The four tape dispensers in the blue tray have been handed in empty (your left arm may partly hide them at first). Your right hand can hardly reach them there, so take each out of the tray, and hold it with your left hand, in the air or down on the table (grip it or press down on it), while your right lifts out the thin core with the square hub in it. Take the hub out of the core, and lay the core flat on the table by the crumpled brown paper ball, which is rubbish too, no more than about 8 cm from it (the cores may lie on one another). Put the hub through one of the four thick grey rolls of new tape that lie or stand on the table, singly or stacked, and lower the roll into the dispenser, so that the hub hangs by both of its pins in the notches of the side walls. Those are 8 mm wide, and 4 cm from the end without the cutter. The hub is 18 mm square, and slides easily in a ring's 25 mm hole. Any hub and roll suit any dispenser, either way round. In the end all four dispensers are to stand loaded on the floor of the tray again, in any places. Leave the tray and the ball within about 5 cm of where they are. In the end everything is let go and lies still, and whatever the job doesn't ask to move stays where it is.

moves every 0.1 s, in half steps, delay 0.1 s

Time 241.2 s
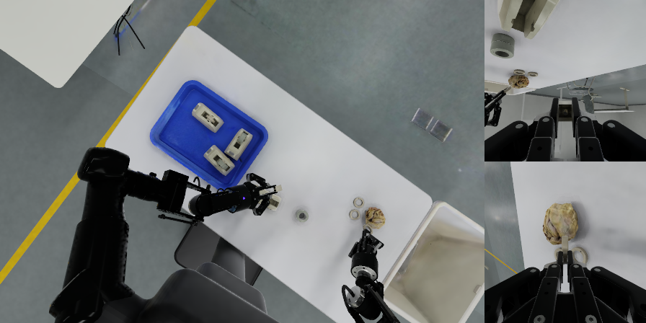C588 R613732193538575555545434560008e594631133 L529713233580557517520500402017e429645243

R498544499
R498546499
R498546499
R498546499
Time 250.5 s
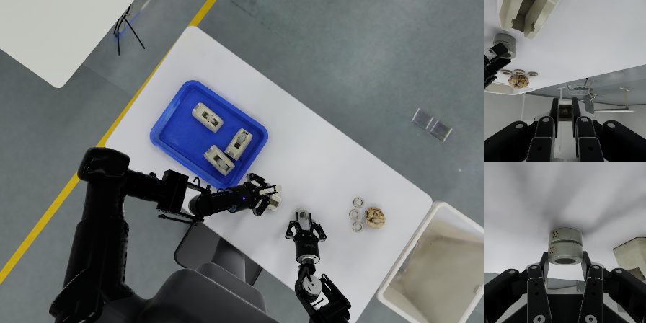C588 R557746206506569572600501491044e578652134 L529713233580557517520500402017e429645243

R504484486e508492475
R510484480500502500490e509492468
R516486472
R520490466
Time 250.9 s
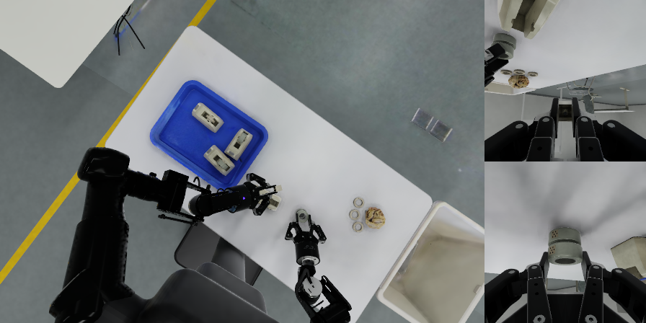C588 R557745204505569572600502491044e579651132 L529713233580557517520500402017e429645243

R523492460500504500490
R521494464
R521494464
R521496461e506490459
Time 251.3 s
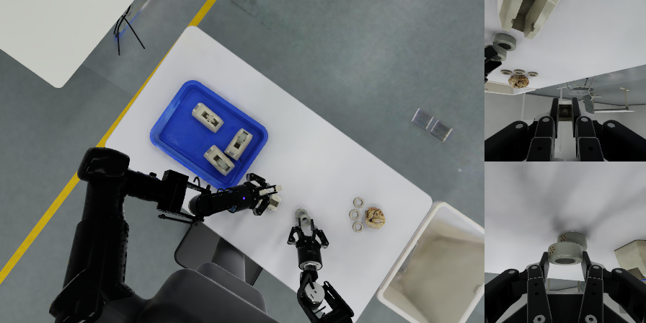C588 R559745200506569572599501490044e580650129 L529713233580557517520500402017e429645243

R523496458500504500490e505490456
R520496463
R520496463
R520496463
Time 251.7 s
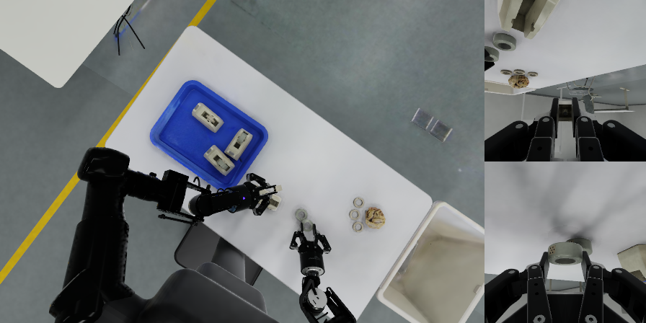C588 R561745196507570571599501489044e580649125 L529713233580557517520500402017e429645243

R522496462502504501490
R522496462
R517496471497470466490
R512496479493434433490
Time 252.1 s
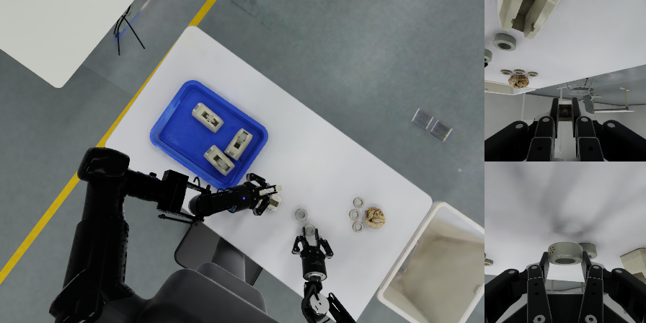C588 R563745192508570571599501488044e581649122 L529713233580557517520500402017e429645243

R508496486488402402490e517486515
R510494494487382381490e519484523
R513492498485368368490
R513490501486362359490
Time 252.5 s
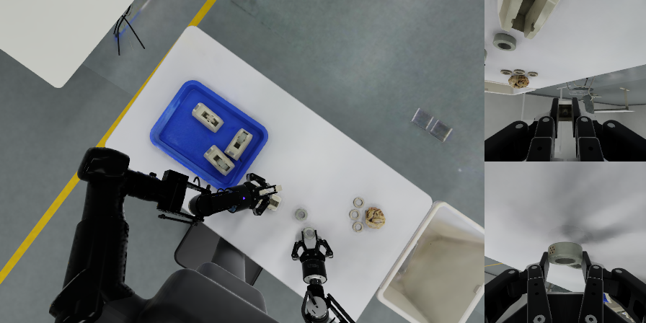C588 R564746189505571570590466528044e583647124 L529713233580557517520500402017e429645243

R514488504488356356490
R514486508489352354490e523478555
R509484512490350352490e519478565
R508484514490348352490
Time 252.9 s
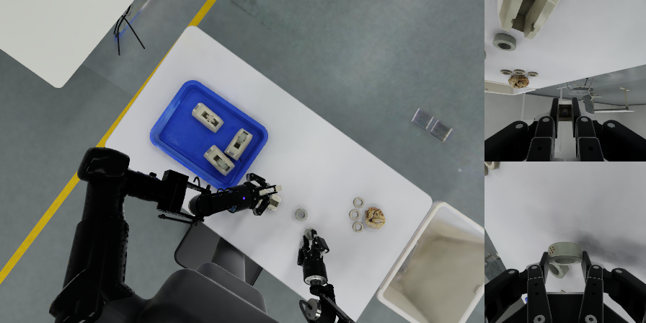C588 R567745189506574567541437566044e585645129 L529713233580557517520500402017e429645243

R509482512490350352490
R511480516492350353490
R511478516491348350490e507490500
R514480515491342343490e507488523
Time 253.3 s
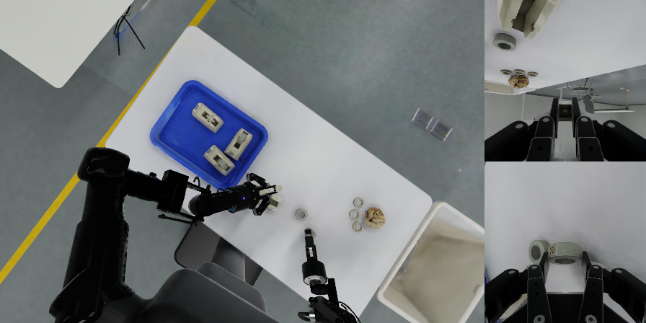C588 R566744191505575566469438572044e586644135 L529713233580557517520500402017e429645243

R519480516493358356490
R525480517497374368490e505492515
R528478519501388382490
R528476524504404395490
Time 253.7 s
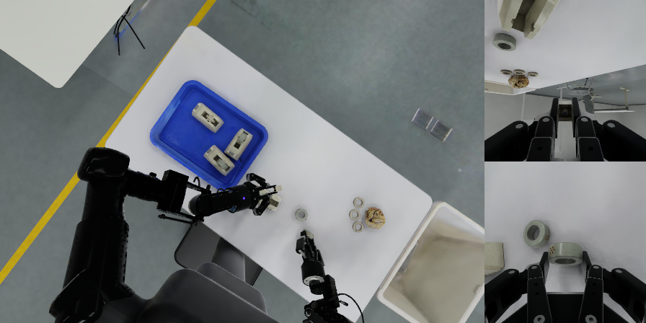C588 R564744190504577564428458556044e586643137 L529713233580557517520500402017e429645243

R526474527506418411490e501498494
R521474527507434430490e502502478
R515482523507452449490
R513492513505466461490
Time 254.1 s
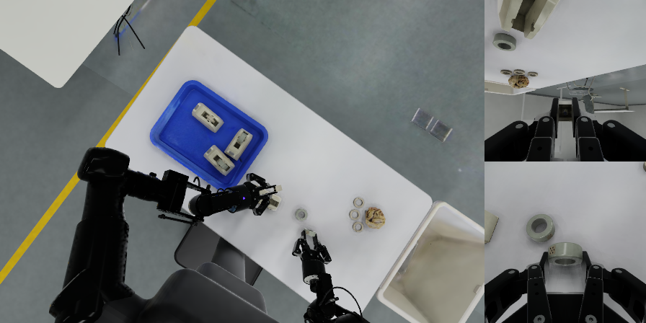C588 R564743193508575566405486527044e586643139 L529713233580557517520500402017e429645243

R512504507503476472490
R510514503502484480490e487518467
R505518503500490488490e485520463
R501520503501494494490
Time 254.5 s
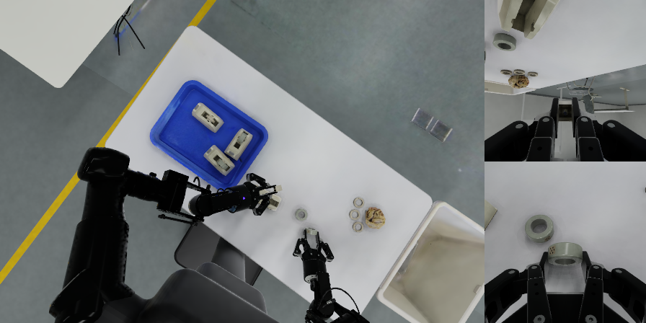C588 R566743194510573568401498517044e585644136 L529713233580557517520500402017e429645243

R500516500
R498510499
R498506499
R498506496
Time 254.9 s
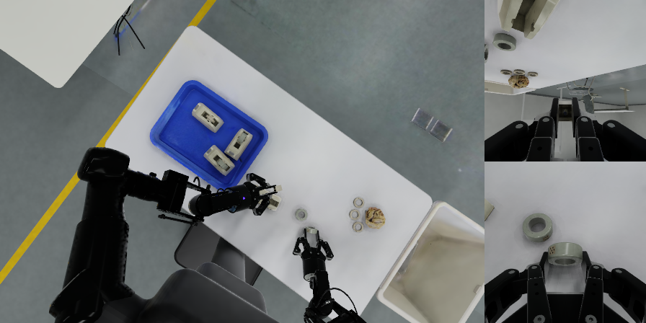C588 R566744195511572569401500516044e584646133 L529713233580557517520500402017e429645243

R496506495497498501520
R497504493497498501520
R497504493497498501516
R496498500
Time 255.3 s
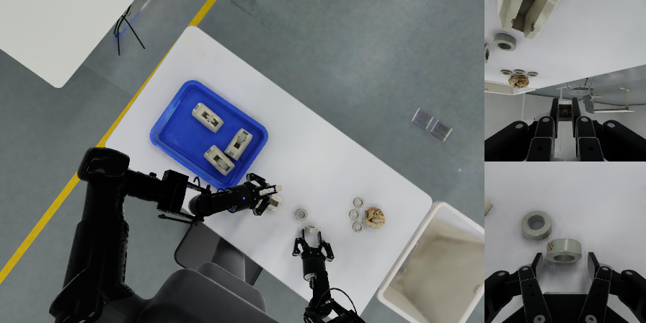C588 R566745194511572568401500515061e583647132 L529713233580557517520500402017e429645243

R496498500
hold
hold
R499490495
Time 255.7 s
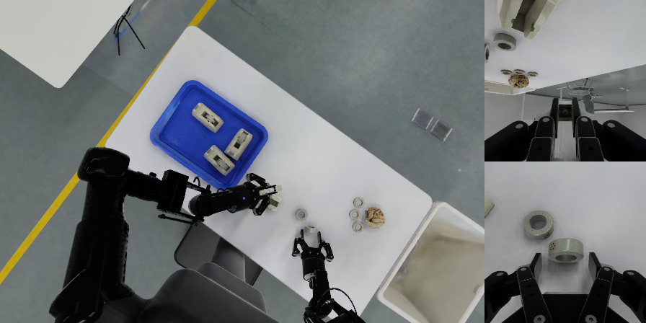C588 R565745194510572568401500515062e584647132 L529713233580557517520500402017e429645243

R499480490
R499472486e512484468
R503466483e515480460
R504462486
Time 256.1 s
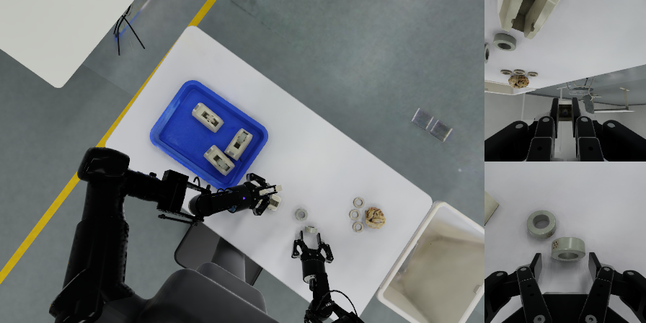C588 R565743193509572568401499514062e585645130 L529713233580557517520500402017e429645243

R502460485
R503458488
R503456490e514476462
R502456492e514476462
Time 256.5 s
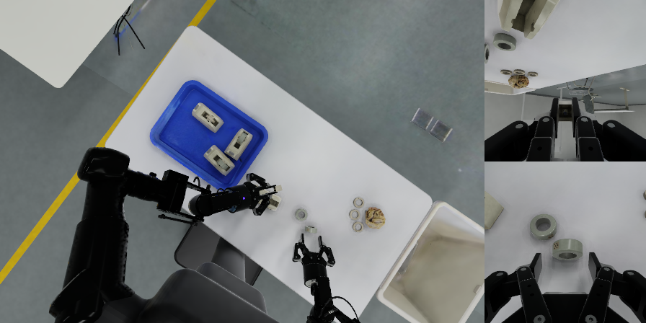C588 R565739192509572568401499514062e586643127 L529713233580557517520500402017e429645243

R503454495
R505454496
R504454498
R504464498
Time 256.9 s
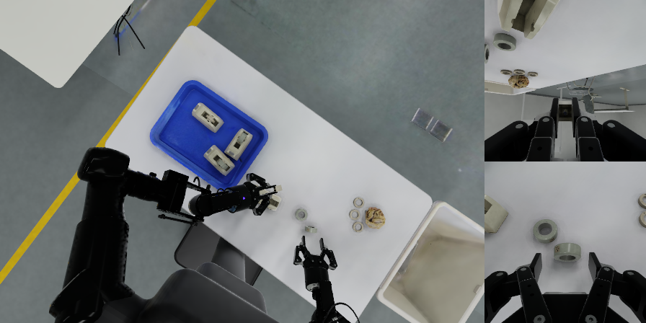C588 R564734191509572568401499514062e588640123 L529713233580557517520500402017e429645243

R504474498e505486480
R504484500e501492482
R504490500
R503496499
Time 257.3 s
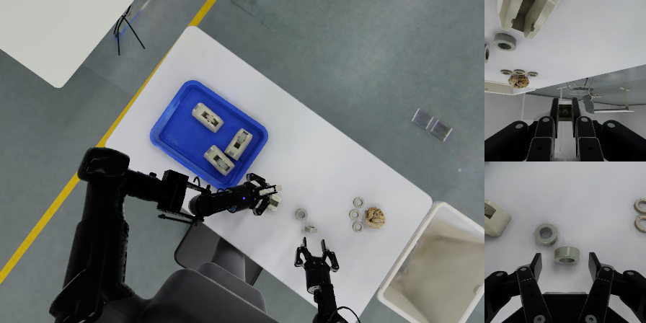C588 R565730191509572568401499514062e589638121 L529713233580557517520500402017e429645243

hold
hold
hold
hold
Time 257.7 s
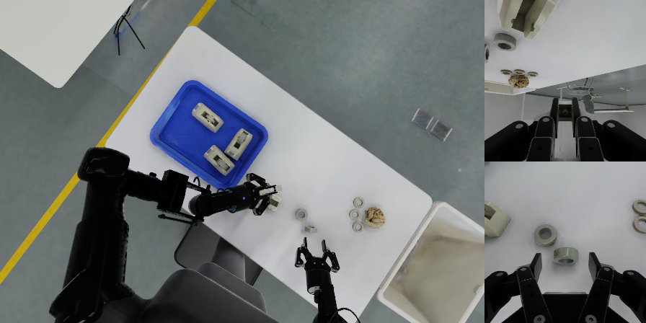C588 R565730191510572568401500514062e589638120 L529713233580557517520500402017e429645243

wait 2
R503502499e501500503
R507504500497504501500e502500504
R516506500496508502500e503498507
R528510500493514503500e504498509
R539514500491520504500e503498514
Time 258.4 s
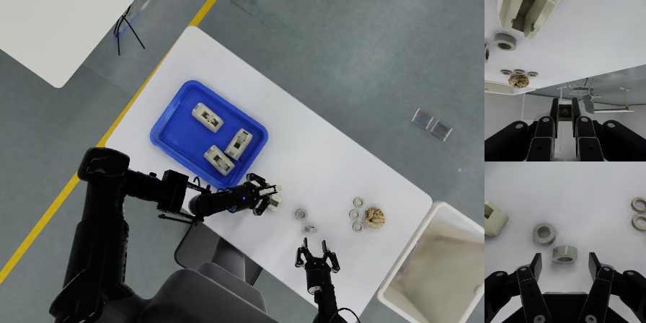C588 R566731190511573567401499517062e589638120 L529713233580557517520500402017e429645243

R548518498488526505500e506496517
R555520498485532505500e506496522
R563522496482538508500e508496526
R568524491480544509500e509494528
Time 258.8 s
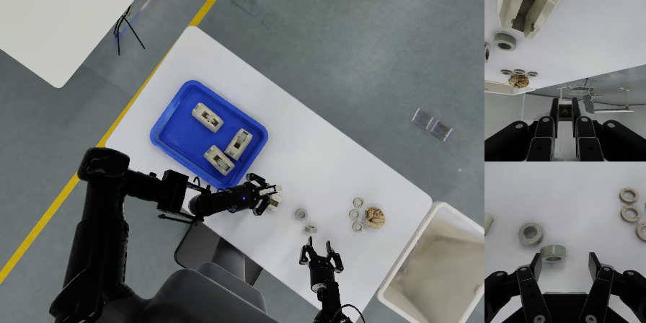C588 R571732190515576563403499525062e590638122 L529713233580557517520500402017e429645243

R572526489477550512500e509492531
R571526486476554513500e510492534
R570526484475558515500e511490537
R565522481475562518500e510488538
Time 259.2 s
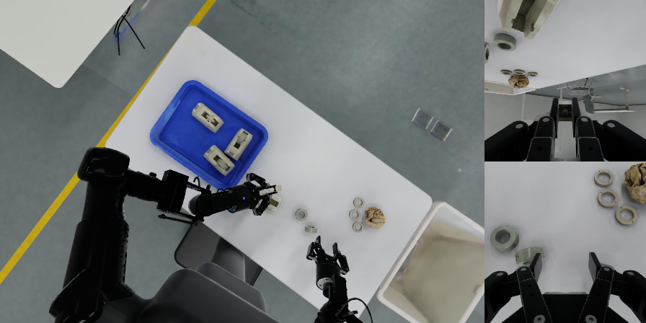C588 R581736188524583550411498546062e591637125 L529713233580557517520500402017e429645243

R558520481475564522500e511486539
R549516480474568524500e510484541
R537512480475568527500e511482544
R526508483475570530500e511482544
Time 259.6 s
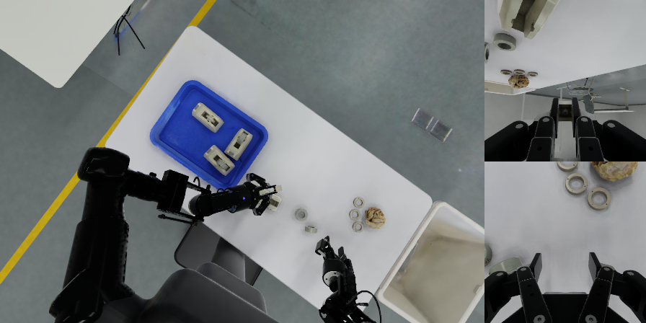C588 R587739185528589537423497564062e592635129 L529713233580557517520500402017e429645243

R514504485476570532500e511480544
R499498490477570535500e511478544
R486492496479570536500e508478545
R475486504479568539500e508476545
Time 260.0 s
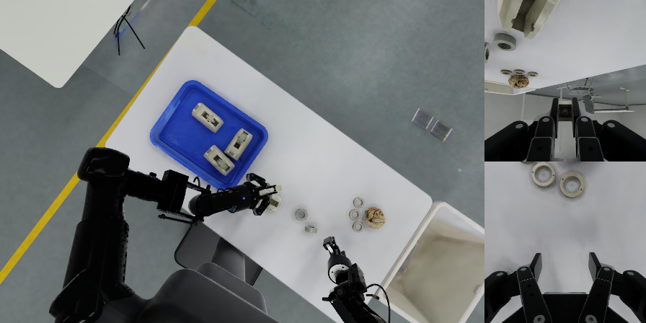C588 R591740182525595520444497583062e593633134 L529713233580557517520500402017e429645243

R463480511483566541500e509474543
R453476516484564542500e508474542
R445470526486560543500e507474539
R439466531488558544500e505474538
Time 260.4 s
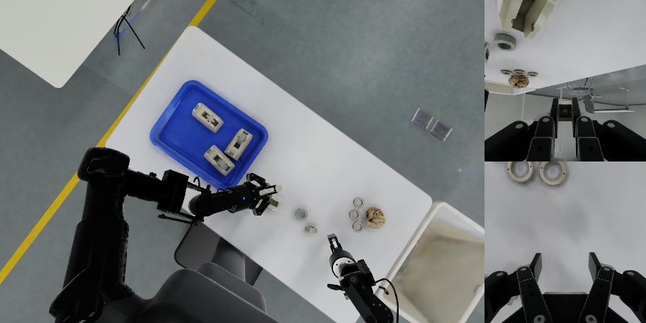C588 R588740181514599508468497595062e594631138 L529713233580557517520500402017e429645243

R434460537489554542500e506474536
R432456544492550542500e505474535
R433454546493546540500e504476533
R435454550495542539500e503476530
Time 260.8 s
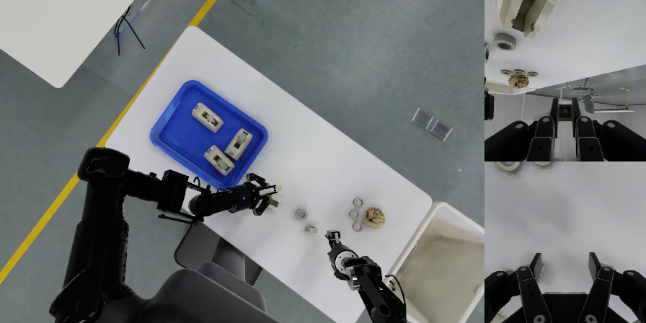C588 R581737184499600501490499599062e595628142 L529713233580557517520500402017e429645243

R439454548497538536500e503478527
R444456548498532531500e503480523
R451460543498528527500e502484520
R460466537498522522500e501486517
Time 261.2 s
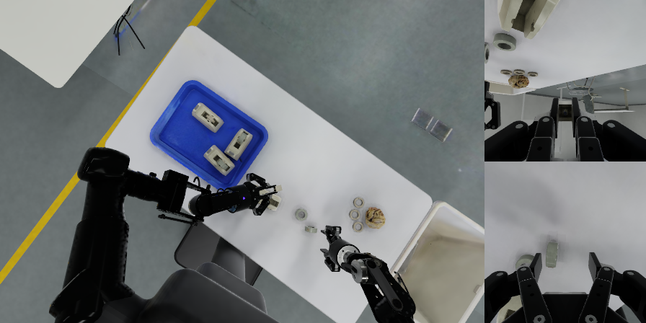C588 R575733188485599501506500600062e595626145 L529713233580557517520500402017e429645243

R471472529500516516500e502490513
R480480523500510512500e501492510
R487484518500506507500
R492488514501504505500
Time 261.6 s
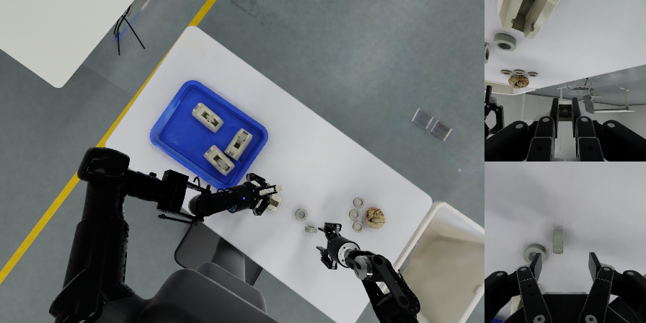C588 R571730190479598501513502599062e595625146 L529713233580557517520500402017e429645243

R494492510
R496494507
R499496506
R500498504
